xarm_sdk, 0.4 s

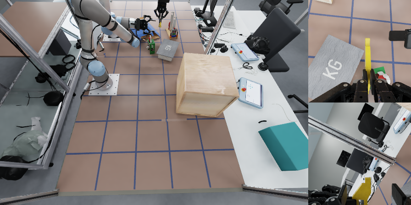R 466 5 331, 99 4 -13, -9 -48 -87, 74. L 517 76 329, -10 -47 -88, -99 -4 13, 8. Camera 421 -1124 993, 3 49 -87, 100 -3 2
right.set_servo_cartesian([466.5, 5.4, 330.9, -98.5, -28.4, -83.6])
right.set_gripper_position(706)
left.set_servo_cartesian([517.4, 75.9, 329.4, 171.7, -27.6, -84.0])
left.set_gripper_position(77)

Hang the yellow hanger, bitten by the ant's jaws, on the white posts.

right.set_servo_cartesian([461.7, 9.0, 322.2, -99.1, -31.2, -82.4])
right.set_gripper_position(710)
left.set_servo_cartesian([517.4, 75.9, 329.4, 171.6, -27.6, -83.8])
left.set_gripper_position(3)
